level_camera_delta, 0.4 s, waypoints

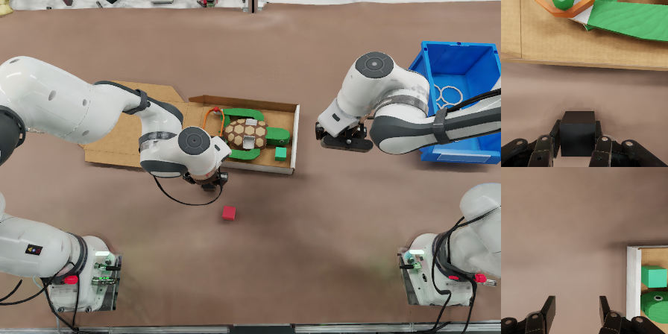R 243 884 412, 0 100 -3, -99 0 12, 50. L -137 1014 324, 0 100 0, 100 0 -4, 35. Camera 1036, 0 93 36, 100 0 0

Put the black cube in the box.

R500500500500500500499 L500426508499492499465
